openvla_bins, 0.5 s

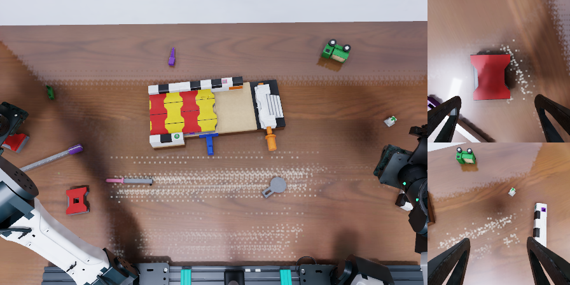R 382 27 612, 26 -38 89, 94 30 -14, 62. L -550 -23 810, -26 20 95, 40 -87 29, 84. Camera 794, -2 -35 -93

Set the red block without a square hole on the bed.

128 128 128 128 128 128 174 127 128 133 129 128 128 235
